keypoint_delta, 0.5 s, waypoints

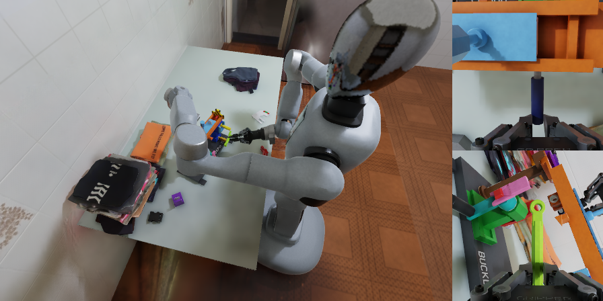R 19 916 711, -98 20 -2, -19 -90 40, 12. L -222 875 701, -10 98 16, -48 9 -87, 13. Camera 1041, 0 82 57, 100 0 0

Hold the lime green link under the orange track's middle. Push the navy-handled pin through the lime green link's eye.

R449523456495461556509486553 L500501500507498512494500488
